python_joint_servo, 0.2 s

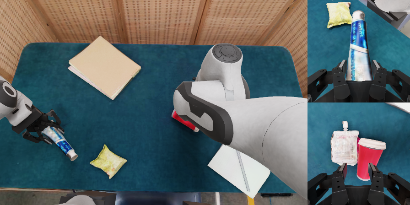R joints 9 -1 2 -146 1 144 69, 446 -161 140, 0 1 -100, -97 23 0, 42. L joints 19 7 15 -146 -15 119 129, 277 389 82, -33 -45 -83, -78 62 -3, 49. Camera 143 -20 861, 37 4 -93, 10 -99 0
right.servo_j([0.161, -0.026, 0.031, -2.541, 0.017, 2.517, 1.203])
right.gripper.move(0.042)
left.servo_j([0.325, 0.117, 0.261, -2.546, -0.253, 2.074, 2.254])
left.gripper.move(0.049)

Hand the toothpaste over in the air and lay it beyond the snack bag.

right.servo_j([0.142, 0.031, 0.012, -2.496, -0.002, 2.530, 1.149])
left.servo_j([0.361, 0.194, 0.296, -2.496, -0.186, 2.065, 2.307])
left.gripper.move(0.009)
